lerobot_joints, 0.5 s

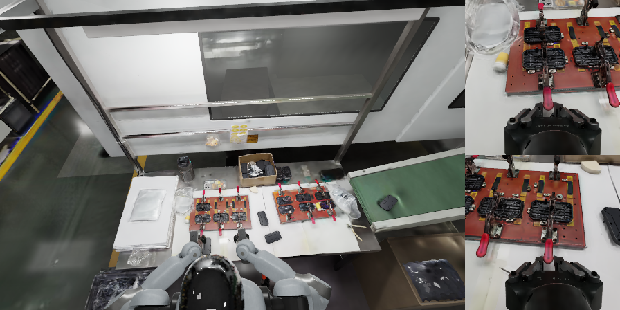R joints -58 60 -24 108 72 -32 63, 420 -93 282, 57 3 -82, 6 -100 0, 19. L joints 65 -50 13 -111 -73 32 -56, 427 152 282, 57 -4 -82, -8 -100 0, 19. Camera -60 -54 1649, 64 -2 -77, -6 -100 -3
{"right_j1.pos": -57.8, "right_j2.pos": 59.6, "right_j3.pos": -23.9, "right_j4.pos": 108.3, "right_j5.pos": 71.6, "right_j6.pos": -31.7, "right_j7.pos": 63.2, "right_grip.pos": 19, "left_j1.pos": 65.0, "left_j2.pos": -50.3, "left_j3.pos": 13.2, "left_j4.pos": -111.0, "left_j5.pos": -73.3, "left_j6.pos": 32.4, "left_j7.pos": -55.5, "left_grip.pos": 19}

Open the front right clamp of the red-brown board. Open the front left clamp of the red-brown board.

{"right_j1.pos": -54.9, "right_j2.pos": 57.8, "right_j3.pos": -27.4, "right_j4.pos": 108.5, "right_j5.pos": 74.2, "right_j6.pos": -29.3, "right_j7.pos": 63.9, "right_grip.pos": 6, "left_j1.pos": 61.8, "left_j2.pos": -46.3, "left_j3.pos": 16.3, "left_j4.pos": -116.3, "left_j5.pos": -79.9, "left_j6.pos": 30.7, "left_j7.pos": -61.1, "left_grip.pos": 7}
